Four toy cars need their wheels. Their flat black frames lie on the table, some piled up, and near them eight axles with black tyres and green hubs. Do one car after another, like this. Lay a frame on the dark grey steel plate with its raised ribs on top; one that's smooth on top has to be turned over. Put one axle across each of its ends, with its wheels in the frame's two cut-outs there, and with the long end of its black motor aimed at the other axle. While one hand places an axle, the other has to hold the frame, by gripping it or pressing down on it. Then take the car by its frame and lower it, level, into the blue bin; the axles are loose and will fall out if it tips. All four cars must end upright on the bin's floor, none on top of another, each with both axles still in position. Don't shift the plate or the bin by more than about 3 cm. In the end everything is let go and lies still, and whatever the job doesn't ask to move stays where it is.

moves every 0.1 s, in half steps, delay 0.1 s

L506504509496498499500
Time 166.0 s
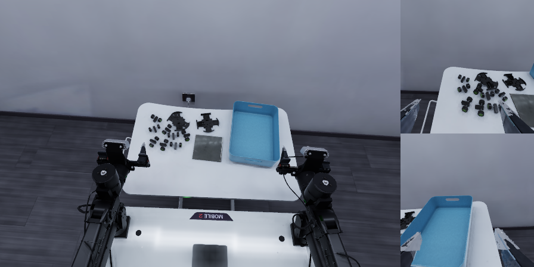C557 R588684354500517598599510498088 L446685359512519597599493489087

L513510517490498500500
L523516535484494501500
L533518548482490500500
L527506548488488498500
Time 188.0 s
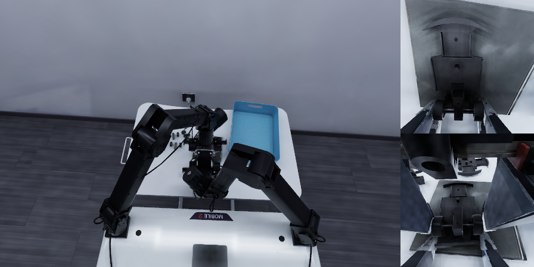C557 R510733371504541591600499496049 L511732374500600496600500500050

L500504498
hold
hold
hold
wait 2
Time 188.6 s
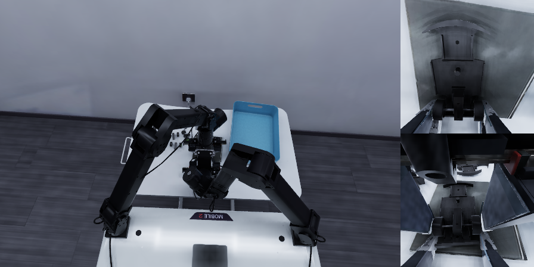C557 R510733371504541591600499496049 L511733374500600496600500500050

hold
L498500498498500500516
L498500498498500500516
L500500498498500500511
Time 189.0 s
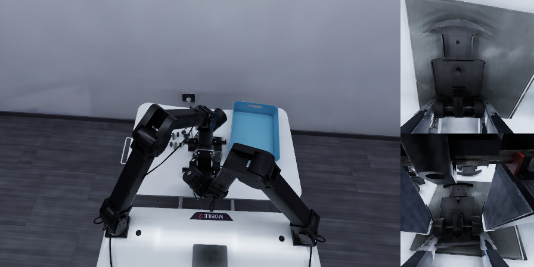C557 R510733371504541591600499496049 L511733374500600496600500501059

hold
L502490500
L502478500
L502466502
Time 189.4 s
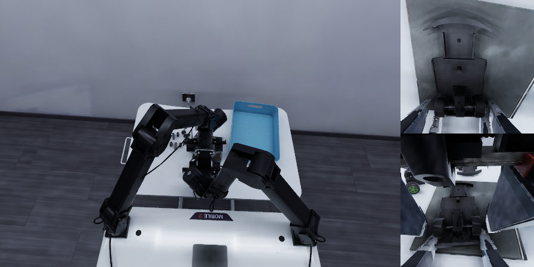C557 R510733371504541591600499496049 L511733373499600495600501501065

L501454504
L478454518502494498500
L453462531502490498500
L440470537502488500500
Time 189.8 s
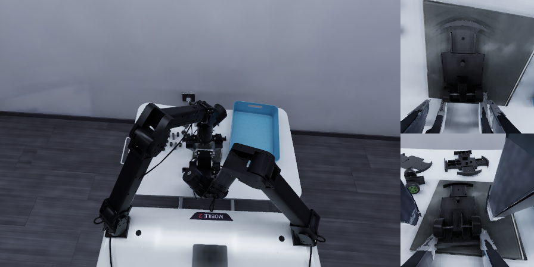C557 R510733371504541591600499496049 L509727375500600495600500503065

L437480538504488501496
L437484538504488501500
L437488538504488499500
L458490528504492499500
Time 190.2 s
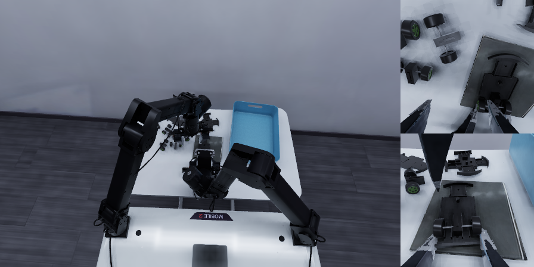C557 R510733371504541591600499496049 L496724382499600495599501513062

L457490530504492499500
L446492536506490499500
R500498500 L439492541506490499500
L455492532504492501500
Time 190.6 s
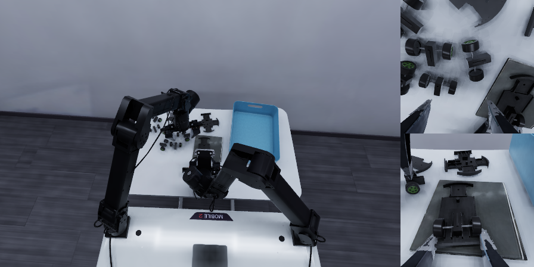C557 R510733371504541591600499496049 L486724387499600496598501520062

L457492532504492501500
L450494535504492501500
L439500539504490501500
L451500529504492501500
